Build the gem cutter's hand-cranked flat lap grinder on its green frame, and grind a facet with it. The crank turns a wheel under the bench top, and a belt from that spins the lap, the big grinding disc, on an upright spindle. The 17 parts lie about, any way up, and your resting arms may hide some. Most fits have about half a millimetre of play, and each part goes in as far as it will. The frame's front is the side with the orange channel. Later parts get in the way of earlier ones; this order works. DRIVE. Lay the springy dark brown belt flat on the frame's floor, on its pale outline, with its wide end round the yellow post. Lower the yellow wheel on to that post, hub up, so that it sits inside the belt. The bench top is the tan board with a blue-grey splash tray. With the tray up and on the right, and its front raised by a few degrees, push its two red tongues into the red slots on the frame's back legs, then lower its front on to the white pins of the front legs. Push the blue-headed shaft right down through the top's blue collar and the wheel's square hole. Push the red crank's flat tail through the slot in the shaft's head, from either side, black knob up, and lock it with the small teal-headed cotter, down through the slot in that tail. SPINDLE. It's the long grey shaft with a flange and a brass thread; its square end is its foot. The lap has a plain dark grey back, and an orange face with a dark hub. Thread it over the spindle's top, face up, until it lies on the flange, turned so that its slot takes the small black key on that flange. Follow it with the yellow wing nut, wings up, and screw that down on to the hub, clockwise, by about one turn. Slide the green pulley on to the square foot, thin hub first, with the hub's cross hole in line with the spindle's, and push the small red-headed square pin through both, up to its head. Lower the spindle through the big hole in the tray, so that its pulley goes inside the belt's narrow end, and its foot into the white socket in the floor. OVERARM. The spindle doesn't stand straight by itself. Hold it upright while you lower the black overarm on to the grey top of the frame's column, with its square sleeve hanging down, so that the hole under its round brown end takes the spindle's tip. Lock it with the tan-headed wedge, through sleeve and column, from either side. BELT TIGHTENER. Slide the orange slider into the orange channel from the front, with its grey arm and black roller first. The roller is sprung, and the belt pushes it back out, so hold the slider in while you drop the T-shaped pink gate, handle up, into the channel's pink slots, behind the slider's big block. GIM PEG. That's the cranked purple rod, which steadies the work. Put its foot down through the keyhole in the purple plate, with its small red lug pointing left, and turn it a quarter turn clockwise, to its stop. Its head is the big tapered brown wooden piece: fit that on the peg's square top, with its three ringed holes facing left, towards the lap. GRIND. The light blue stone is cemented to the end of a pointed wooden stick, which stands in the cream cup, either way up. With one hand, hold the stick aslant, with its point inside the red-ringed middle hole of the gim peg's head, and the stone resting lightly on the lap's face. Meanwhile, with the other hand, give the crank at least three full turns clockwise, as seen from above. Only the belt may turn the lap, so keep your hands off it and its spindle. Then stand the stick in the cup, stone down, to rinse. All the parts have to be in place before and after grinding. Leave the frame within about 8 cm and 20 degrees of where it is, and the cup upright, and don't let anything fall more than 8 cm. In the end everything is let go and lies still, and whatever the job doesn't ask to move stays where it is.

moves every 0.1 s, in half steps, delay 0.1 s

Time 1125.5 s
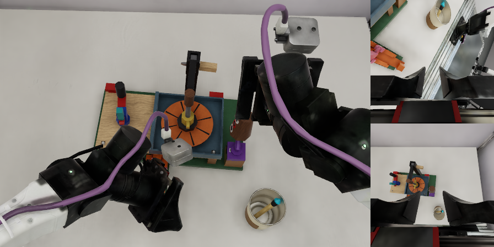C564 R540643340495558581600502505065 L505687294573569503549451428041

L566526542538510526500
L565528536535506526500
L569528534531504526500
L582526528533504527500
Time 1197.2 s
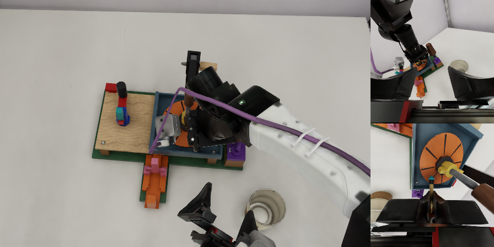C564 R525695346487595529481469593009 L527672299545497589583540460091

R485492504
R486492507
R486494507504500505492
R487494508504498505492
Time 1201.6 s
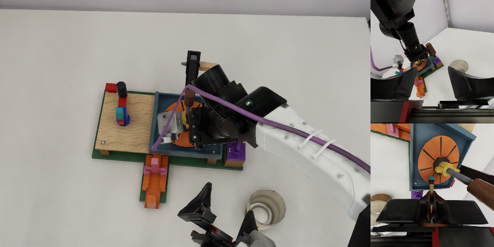C564 R525694347481593530484467593009 L527672299545497589583540460091

R503506499
R503506499
R503506499
R503506499
R503506499
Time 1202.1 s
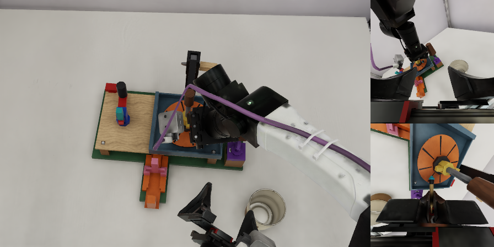C564 R525694347481593530483467593009 L527672299545497589583540460091

R503506499
R503506499
R503506499
R503506499
R501506498
R501504498
R501504498
R501504498
R501504498
R501504498
R501504498
R501504498
R501504498
R501504498
R501504498
R501504498
R501504498
R504508501499500502492
R507510504
R507510504
R506508499
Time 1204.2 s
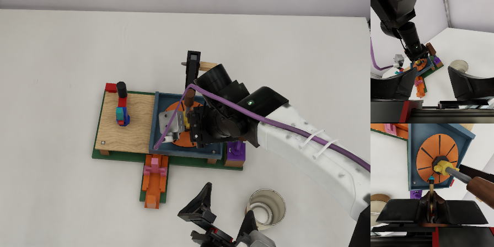C564 R525694348480593531484466593009 L527672299545497589583540460091

R504508498
R504508498
R504508498
R504508498
R504508498
R504508498
R498502499
R491498499
R487498498
R481498499
R478498500
R478496500
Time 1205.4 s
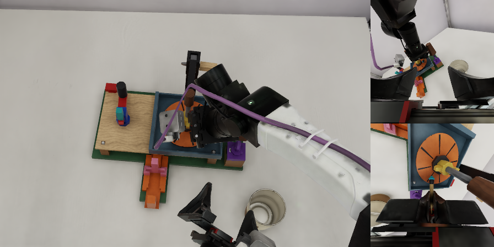C564 R526694348480593530484466593009 L527672299545497589583540460091

R482496502
R482496502
R482496502
R482496502
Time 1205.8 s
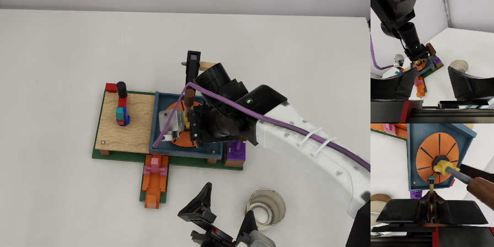C564 R526694348481594530485467593009 L527672299545497589583540460091

R482496502
R483494503
R486492503
R491490503
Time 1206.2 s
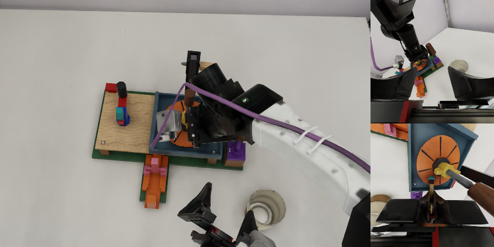C564 R524695348482594528484469594009 L527672299545497589583540460091

R492490504
R494490506
R494490506
R494490506
R494490506
R494490506
R494490506
R497492505
R497494505
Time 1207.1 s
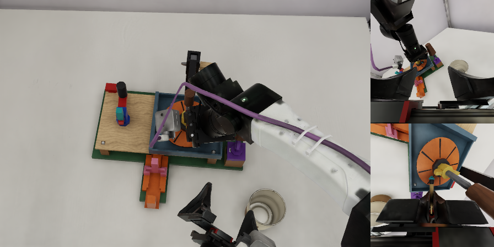C564 R524695348481594528484469594009 L527672299545497589583540460091

R498496503
R498496503
R498496503
R498496503
R498496503
R498496503
R499496502
hold
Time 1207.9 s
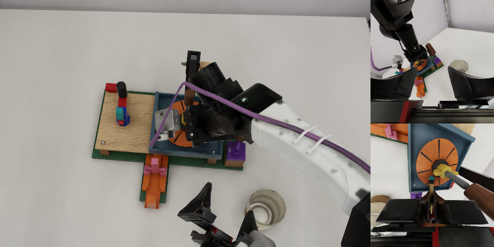C564 R523695348481594529484468593009 L527672299545497589583540460091

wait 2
R500502500
R500506500
R501512498
R501516498
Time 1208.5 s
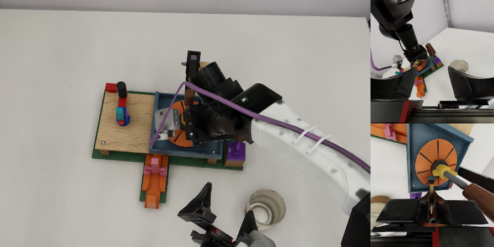C564 R523694349480593530485467593009 L527672299545497589583540460091

R505518496
R506518494
R506518494
R506516494
R506516494
R506516494
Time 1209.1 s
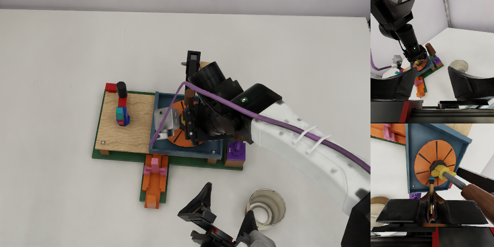C564 R523695349480593530485467593009 L527672299545497589583540460091

R503514495
R505510496
R503504495
R505504496
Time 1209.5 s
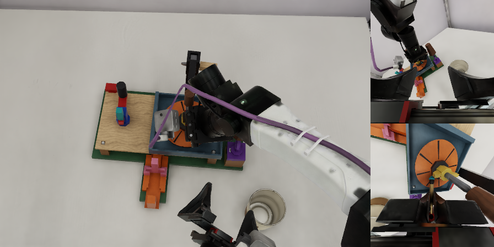C564 R523696349480593530485467593009 L527672299545497589583540460091

R505504496
R503504495
R503504495
R503504495
R503504495
R503504495
R503504495
R503504495
R503504495
R504504498
R502504497
R502502497
R502502497
R504502498
R502502497
R504504498499502494492
R504504498499506487492
R506504499501508481492
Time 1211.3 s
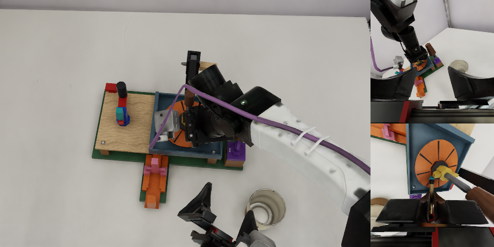C564 R523696349481593530484466593009 L527672299545497589583540460091

R504504501501510477492
R503506507502512475492
R503506509504514476492
R503508509502512482492
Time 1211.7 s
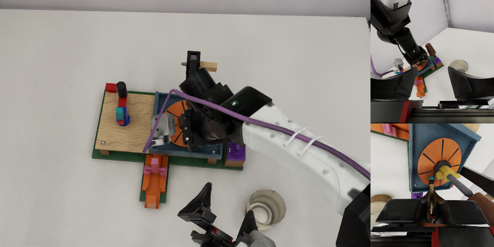C564 R523695347490595531483468593009 L527672299545497589583540460091

R503510509502510487492
R505510511500508493492
R505510511502506494492
R503512509501506496492
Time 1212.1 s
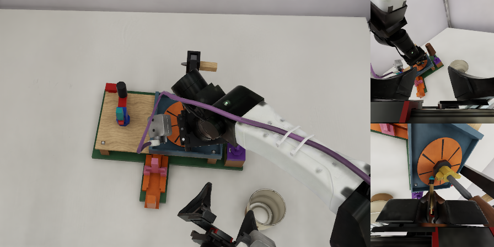C564 R523695347494595532483468593009 L527672299545497589583540460091

R505512511501506496492
R503510509501506496492
R502510508
R502510508
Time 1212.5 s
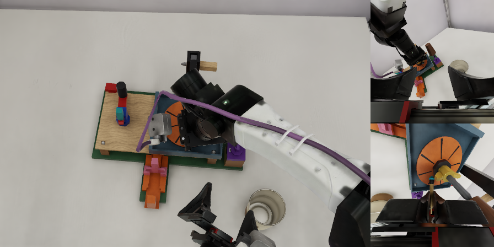C564 R524695347495595532484468593009 L527672299545497589583540460091

R502510508
R502510508
R502510508
R502510508501504491492
R503510507502506487492
R503510507502506482492
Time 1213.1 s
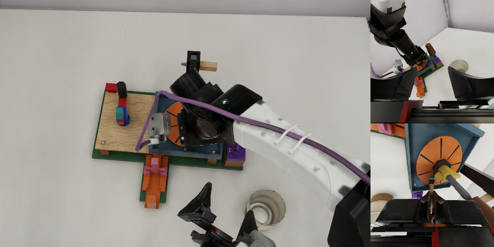C564 R524695348497595532484468593009 L527672299545497589583540460091

R506512506502508482492
R506512506503508481492
R507512507502510479492
R508514506501508484492
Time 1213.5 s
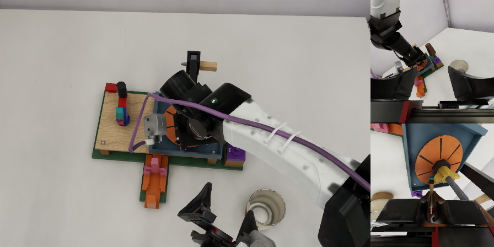C564 R523694348505594534484467593009 L527672299545497589583540460091

R508514506499506490492
R508516503499504494492
R506516502
R504516501
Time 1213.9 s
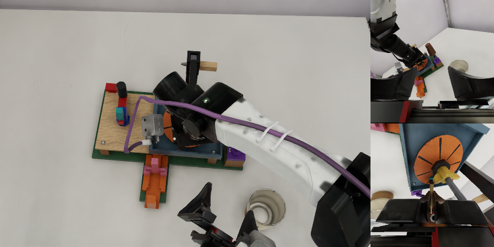C564 R523694348509593535484467593009 L527672299545497589583540460091

R504516501
R504516501
R504516501
R504510501
R504504501
R504500501
R504494501
R504494501
R504496501
R502496501
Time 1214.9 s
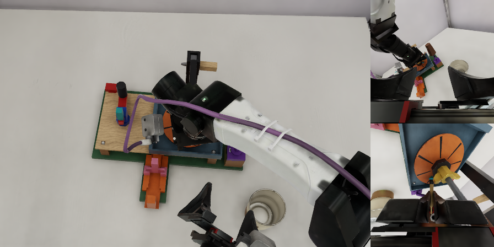C564 R524694348510594534484468593009 L527672299545497589583540460091

R501496503
R501496503
R501496503
R501496503
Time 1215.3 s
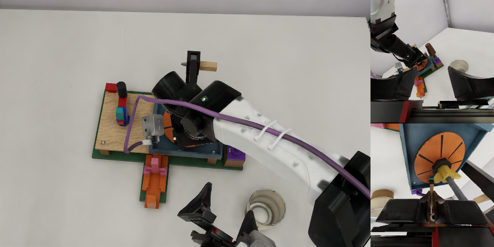C564 R524694348511594533484469594009 L527672299545497589583540460091

R499496502
R498496503
R498496503
R498496503
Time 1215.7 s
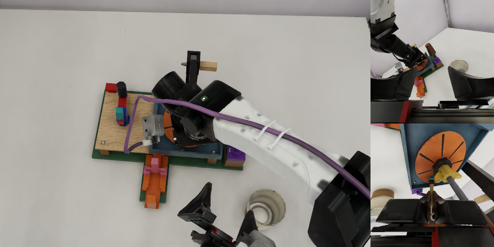C564 R524694347511594533484469594009 L527672299545497589583540460091

R498496503
R498496503
R498496503
R498496503
R498498503
R498498503
R498498503
R498496503
R498498503
R498498503
R496498502
R498498503
R496498502
R496498502
R497498501
hold
R498502499
R498506499
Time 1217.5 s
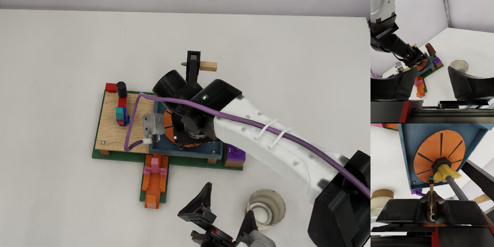C564 R524694348511594533484469594009 L527672299545497589583540460091

R501512498
R503516495
R506520492
R508526491
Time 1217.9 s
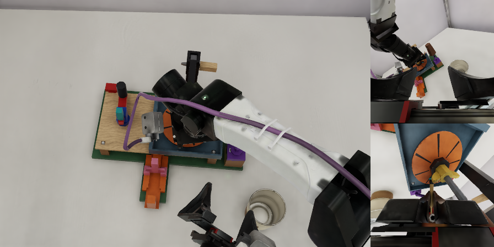C564 R524694349510593535485467593009 L527672299545497589583540460091

R509528489
R508532488
R507532490
R507530490495500497492
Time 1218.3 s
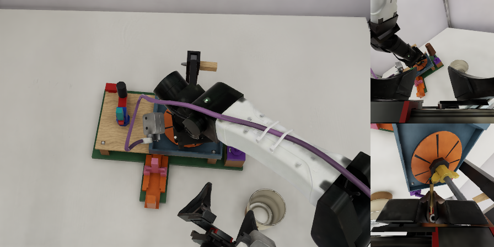C564 R524694349509593536485465593009 L527672299545497589583540460091

R506530487493500496492
R506530487493498496492
R507530486492498494492
R507530486492498494492
